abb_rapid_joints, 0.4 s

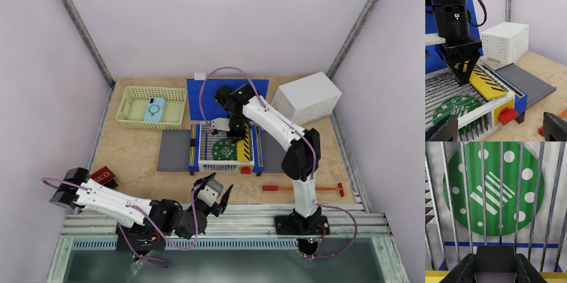R joints 39 117 116 -86 -3 -50, 300 -46 157, -1 5 -100, 100 -1 -1, 26. L joints -105 60 36 4 -67 -18, 86 6 250, 80 -59 -14, -59 -81 -1, 60. Camera -166 25 949, 50 1 -87, 0 -100 -1
T_ROB_R: MoveAbsJ [39.3,117.3,115.5,-86.4,-2.7,-49.6], vmax, fine, tool0;
T_ROB_R: g_MoveTo 25.5;
T_ROB_L: MoveAbsJ [-104.9,60.1,36.3,3.6,-66.6,-18.1], vmax, fine, tool0;
T_ROB_L: g_MoveTo 60.1;

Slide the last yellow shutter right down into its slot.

T_ROB_R: MoveAbsJ [28.8,102.1,100.2,-72.9,-24.3,-59.2], vmax, fine, tool0;
T_ROB_R: g_MoveTo 0.3;
T_ROB_L: g_MoveTo 59.9;
